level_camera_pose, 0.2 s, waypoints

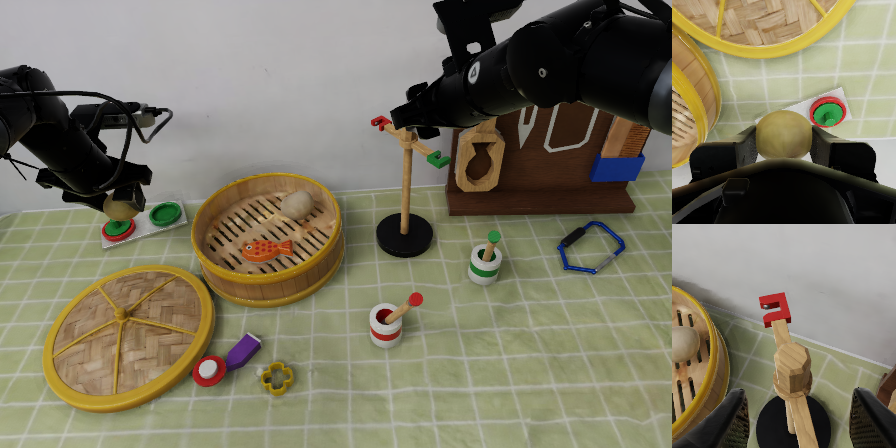R 87 300 482, -30 65 70, 92 -1 39, 42. L -333 432 508, 4 94 34, -100 2 5, 44. Camera 539, -5 70 71, 100 7 0
R522575370470565570592499539042 L417608377504594534400502505044

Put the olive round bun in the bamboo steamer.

R522575371470565570592499539042 L425605378503594534400501508043
